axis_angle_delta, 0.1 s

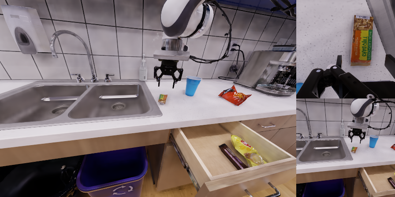R 696 189 273, 3 -3 -100, 47 88 -1, 73. Camera 250 407 441, 86 -23 -46, -24 -97 5

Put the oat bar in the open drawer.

position: -0.1 0.8 -0.1; rotation: 0.64 0.77 -0.02 2.2; gripper: 7.2
